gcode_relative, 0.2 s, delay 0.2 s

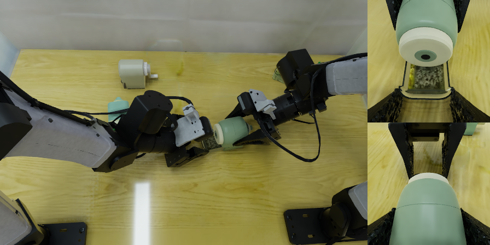R 212 -119 49, -15 83 -54, 99 17 -1, 63. L 197 -41 23, 16 -80 -58, -98 -19 0, 53. Camera -40 31 590, 46 -6 -89, -6 -100 3

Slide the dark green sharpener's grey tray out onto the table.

T1 G91 G1 X0.0 Y0.0 Z0.0 A0.0 B0.0 C0.0 S52.1
T2 G91 G1 X0.4 Y-0.7 Z0.7 A0.1 B-0.1 C0.1 S42.6
